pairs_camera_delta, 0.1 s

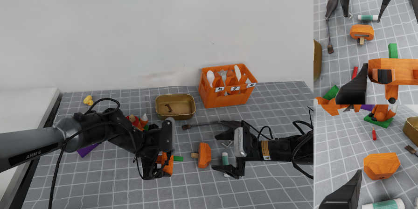R 199 157 581, -77 21 61, 27 -75 60, 99. L 28 154 503, 58 52 63, -9 81 -58, 82. Camera 616, -3 -66 -75

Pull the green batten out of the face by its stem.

R: position x=-24 y=-4 z=-49 rotation rx=+1.3 ry=-5.5 rz=-1.8 grip=-30 | L: position x=+0 y=+0 z=+0 grip=-41
